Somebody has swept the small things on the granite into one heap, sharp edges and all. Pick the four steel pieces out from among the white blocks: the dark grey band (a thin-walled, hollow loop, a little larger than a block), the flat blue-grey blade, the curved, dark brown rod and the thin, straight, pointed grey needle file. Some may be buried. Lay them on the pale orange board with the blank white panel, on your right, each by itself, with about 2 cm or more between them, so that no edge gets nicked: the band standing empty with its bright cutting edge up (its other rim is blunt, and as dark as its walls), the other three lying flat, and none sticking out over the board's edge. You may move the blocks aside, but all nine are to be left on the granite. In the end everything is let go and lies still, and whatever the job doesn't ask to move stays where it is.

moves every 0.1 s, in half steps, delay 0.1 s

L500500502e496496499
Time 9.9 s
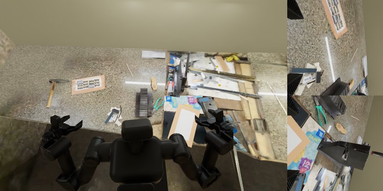C562 R598755352469558576591497541103e586766251 L379757345530558576593498464104e393767245

L497500507497504505500e484486499
L494502511492506511500e463470498
L493506519488510516500e445454499
L498510525483514517500e434438503
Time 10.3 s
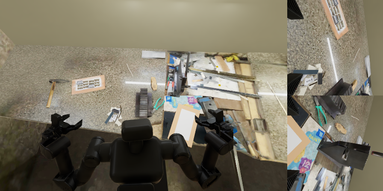C562 R598755352469558576591497541103e586766251 L378757347529561573592502461104e388763245

L499514531479516522500e421424511
L506518536478520524500e418410520
L514526538474522525500e418400532
L521534539472524527500e419392550
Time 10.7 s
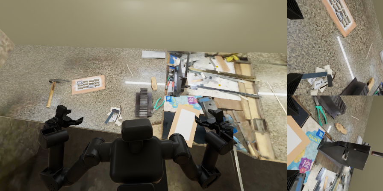C562 R598755352469558576591497541103e586766251 L378760353527574561586509451104e374748248

L531544539470528529500e428388567
L540556536468530528500e439390583
L552566530468530528500e452394599
L557574523468530526500e467404609
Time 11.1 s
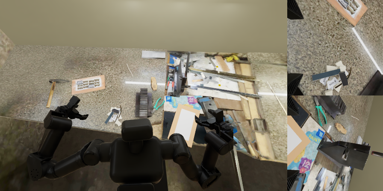C562 R598755352469558576591497541103e586766251 L385768362521589541574513434104e361727261

L561580514468532526500e481416619
L561582504469530523500e496430622
L564582495473530521500e510446620
L563580488475528518500e519460614
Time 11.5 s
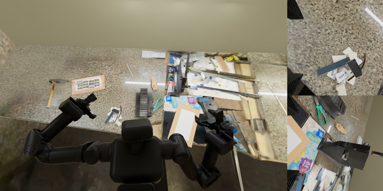C562 R598755352469558576591497541103e586766251 L397783365511597519557510418104e358711284

L558574482476526516500e526472605
L550562482482522515500e529482592
L541554479484518511500e527490575
L531540481487514508500e523496553
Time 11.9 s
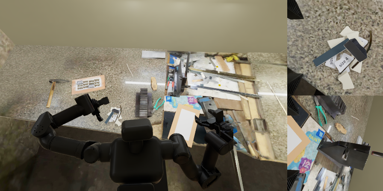C562 R598755352469558576591497541103e586766251 L408796362503600505542503409104e362706303

L518526489493508505500e513500532
L507512495e506500513
hold
hold
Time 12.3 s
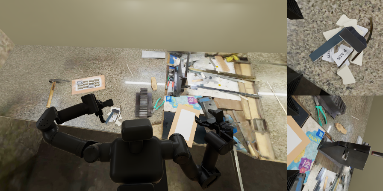C562 R598755352469558576591497541103e586766251 L411800360500600500537500407104e365705309

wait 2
L499502508505506503500e500498500
L499504529518520511500e503490506
L504504548532538519500e508480513
L518496560540552524500e513470518
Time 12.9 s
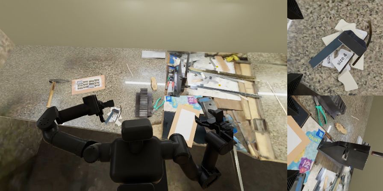C562 R598755352469558576591497541103e586766251 L410801365494599510528511405104e365704310

L538486561546560523500e515462520
L559476549546562519500e517458517
L567472527538558512500e516458512
L562474510528548508500e513462506
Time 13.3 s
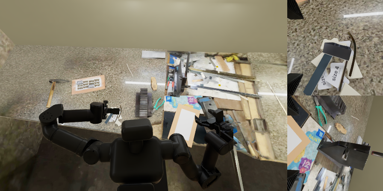C562 R598755352469558576591497541103e586766251 L419798378492589545485544411104e368698314

L540482497515528504500e509474503
L518492497506512501500e504488501
L506496499
hold
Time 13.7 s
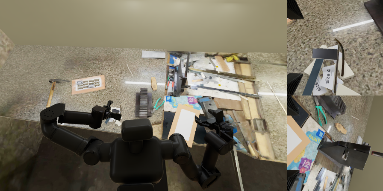C562 R598755352469558576591497541103e586766251 L425795378499584555469552420104e369693314

hold
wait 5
L504502497500500500492
L506504497500500500492
L508506497500502500484
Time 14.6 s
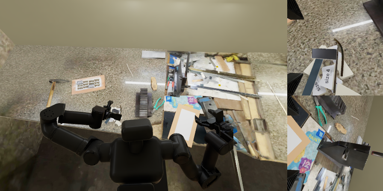C562 R598755352469558576591497541103e586766251 L426795378499584555469552420101e369693314

L510508496498502500484
L510508496498502500484
L508506499500502500484
L502516502500500500484
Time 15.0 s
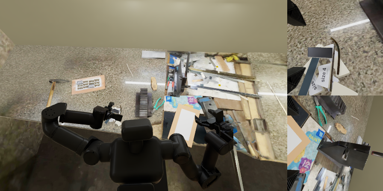C562 R598755352469558576591497541103e586766251 L428796377500584554468551421082e370694316

L500526502500500500484
L496532501500498502484
L496524499500498502484
L499520496498500500484
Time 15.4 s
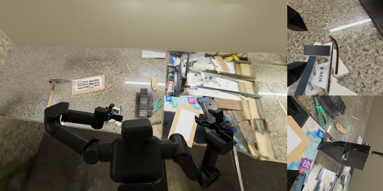C562 R598755352469558576591497541103e586766251 L428800378500584555467552421063e371696319

L498518500498500500484e508502511
L496516501500498500484
L496512501500498500485
L498506500500500500484
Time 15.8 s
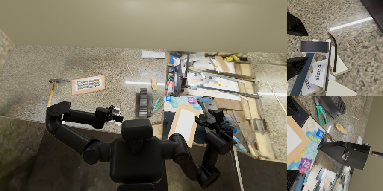C562 R598755352469558576591497541103e586766251 L428803377500584555468552421043e372697320

L498502502500500500484
L496502503500500500484
L496500503500498500484
L496500503500498502484
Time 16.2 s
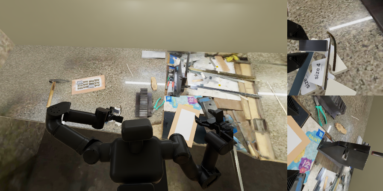C562 R598755352469558576591497541103e586766251 L429804377500584554467551421025e372698320

L498500502500500502485
L500500502500500500492
L498500500500500500492
L498492502500498500492
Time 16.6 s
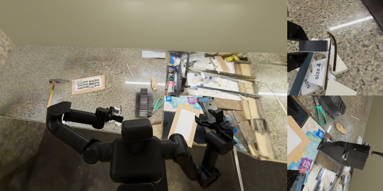C562 R598755352469558576591497541103e586766251 L429804377500584554467551421024e372697321

L498486502
L498476502
L498470502
L498468502
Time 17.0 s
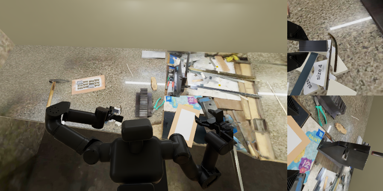C562 R598755352469558576591497541103e586766251 L428801377500584554467551420024e372696320

L499468504
L497468505
L499468504
L498466502
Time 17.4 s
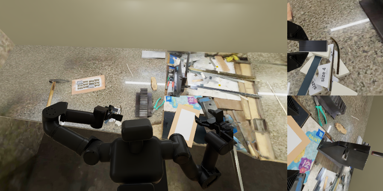C562 R598755352469558576591497541103e586766251 L428795377499584554468551420024e371692317

L500470502e500472486
L499470504e502472486
L499468506
L499466504
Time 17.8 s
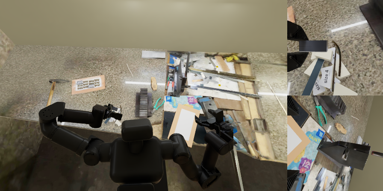C562 R598755352469558576591497541103e586766251 L428790377499584554468551420024e371688314

L500466502
L501470504
L500484502
L498494502
